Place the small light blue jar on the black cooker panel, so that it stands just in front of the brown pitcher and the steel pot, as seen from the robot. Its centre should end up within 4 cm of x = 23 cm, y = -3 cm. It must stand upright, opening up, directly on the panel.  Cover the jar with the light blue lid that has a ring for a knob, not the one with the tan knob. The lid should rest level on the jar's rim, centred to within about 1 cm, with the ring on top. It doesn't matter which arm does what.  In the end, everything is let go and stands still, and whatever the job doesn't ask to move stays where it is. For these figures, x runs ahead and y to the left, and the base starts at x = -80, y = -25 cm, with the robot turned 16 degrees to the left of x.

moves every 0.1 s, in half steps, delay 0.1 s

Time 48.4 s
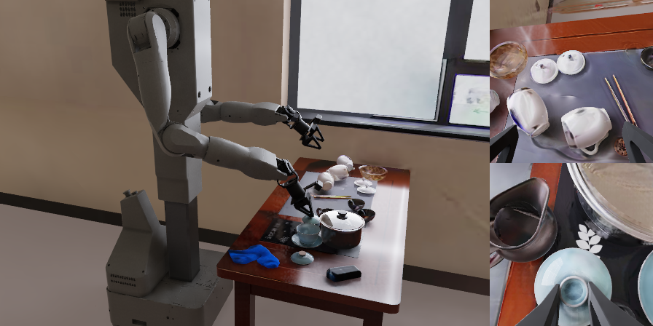C520 R566712664555583490481500402024e434632658 L590672770577562484469515406089e443641809 E500542

hold
hold
R498500501500500500518
R500498500500500500518
R498500501501500502512
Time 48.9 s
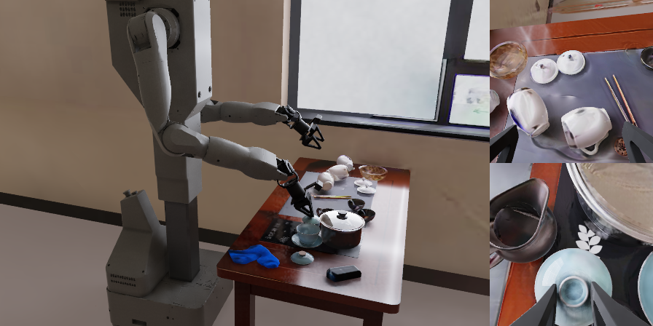C520 R566712664555583490481501402040e434632658 L590672770577562484469515406089e443641809 E500542

hold
hold
hold
R496490501500498500519
R494480502500498500519
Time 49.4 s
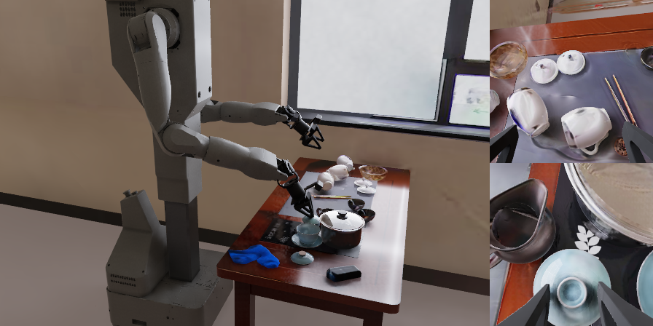C520 R566712664555583490481500402049e434632658 L590672770577562484469515406089e443641809 E500542

R488470502499500498511
R485462500
R470458490498500494500
R461450483497500489500
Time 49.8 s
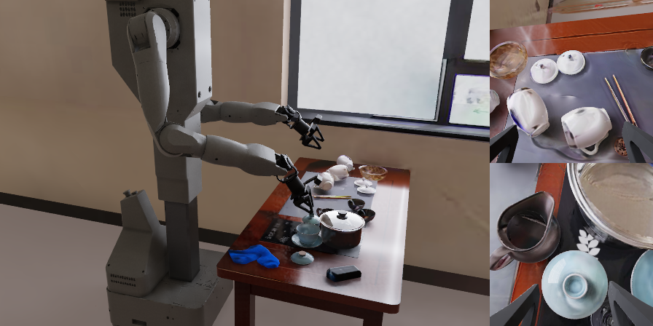C520 R565704665557581490482501402059e428632655 L590672770577562484469515406089e443641809 E500542

R446448454495500485500
R436454434495500483500
R442466432495500485500
R448478440497502489500
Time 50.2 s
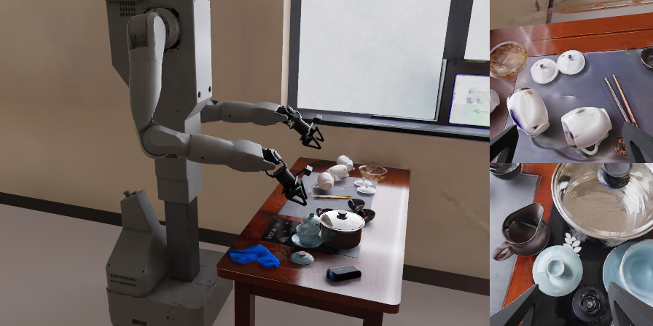C520 R555694655567574488482501402059e416630647 L590672770577562484469515406089e443641809 E500542

R466484462497500490500
R475484480498498492500
R484492490
R493494496
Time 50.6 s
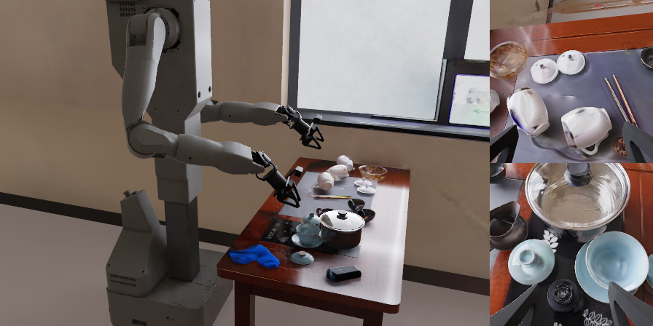C520 R550692650570570487482500402059e408628642 L590671770577562484469515406089e443641809 E500542

R499496498
R499496498
hold
hold
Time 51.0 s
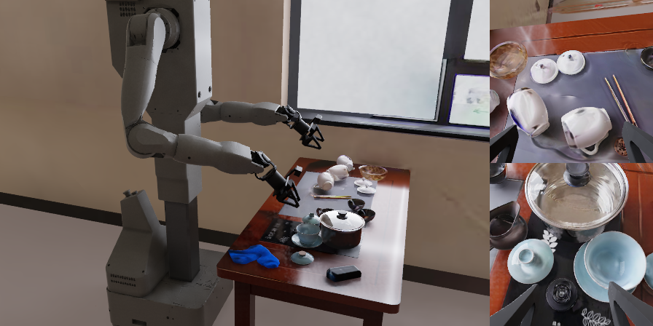C520 R550692650570570487482500402059e408628641 L590671770577562484469515406089e443641809 E500542

R500496500
R499496498
hold
hold
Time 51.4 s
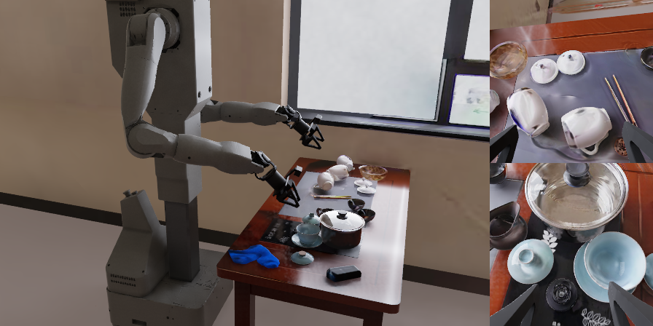C520 R550692650570570487482500402059e408628641 L590671770577562484469515406089e443641809 E500542

hold
hold
hold
hold
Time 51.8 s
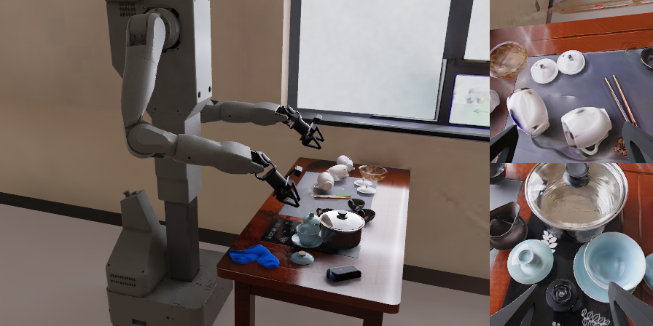C520 R550692649570570487482500402059e408628641 L590671770577562484469515406089e443641809 E500542

hold
hold
hold
hold
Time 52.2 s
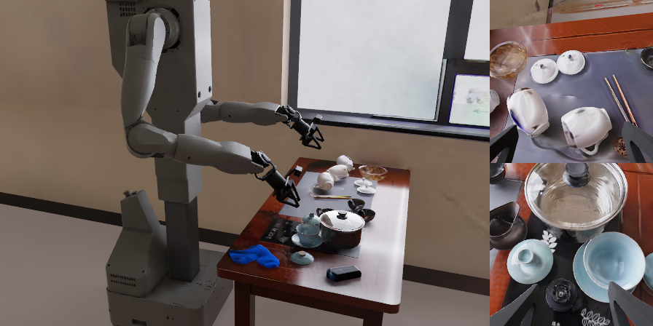C520 R550692649570570487482500402059e408628641 L590671770577562484469515406089e443641809 E500542

done
